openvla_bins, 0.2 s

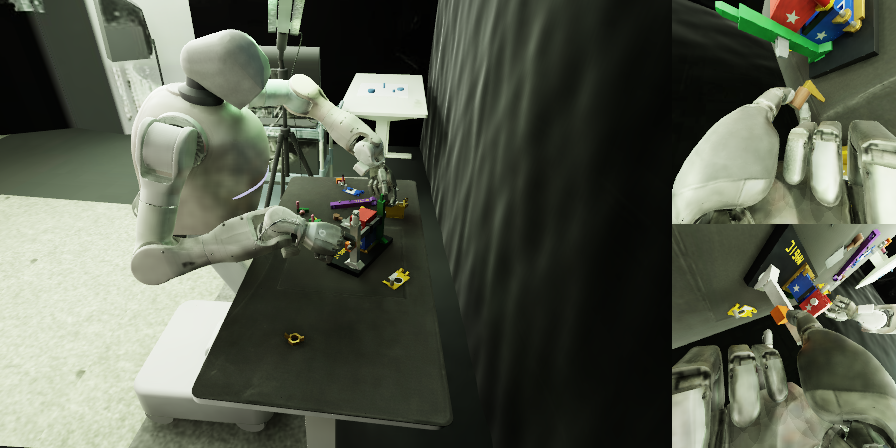R 18 64 1174, 40 39 83, -79 -31 52, 35, tips -54 -73 197, -51 -116 196, -28 -80 96, -7 -84 89, 10 -90 78. L 185 -78 1442, -6 85 -52, 34 50 79, 16, tips -41 81 192, -40 105 191, -25 77 97, -6 79 93, 13 85 83. Camera 816, 0 -85 -53

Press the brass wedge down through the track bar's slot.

128 128 128 128 128 128 100 128 128 128 128 128 128 128 128 128 128 128 128 128 128 128 125 122 117 104 106 136 0 128 128 128 128 128 128 128 128 128 128 128 128 128 128 128
